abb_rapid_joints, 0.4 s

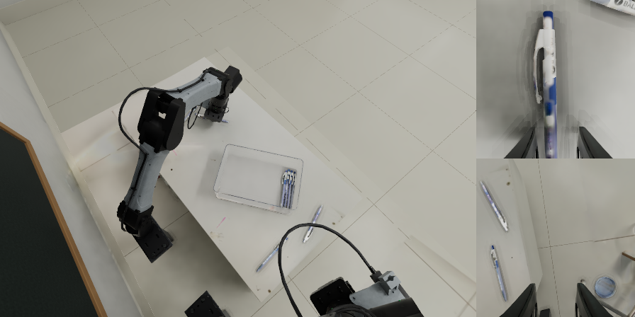R joints -23 73 88 -77 -5 -11, 259 -286 277, 45 -11 -89, -20 -98 2, 28. L joints 17 138 114 -63 -16 -105, 443 372 18, -3 29 -96, 85 52 13, 29. Camera 134 -118 809, 29 33 -90, 75 -67 0
T_ROB_R: MoveAbsJ [-23.3,73.1,87.5,-77.4,-4.7,-10.6], vmax, fine, tool0;
T_ROB_R: g_MoveTo 28.4;
T_ROB_L: MoveAbsJ [16.6,137.8,113.7,-62.5,-16.2,-105.3], vmax, fine, tool0;
T_ROB_L: g_MoveTo 28.8;

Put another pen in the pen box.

T_ROB_L: MoveAbsJ [16.5,137.9,113.1,-61.7,-16.1,-105.3], vmax, fine, tool0;
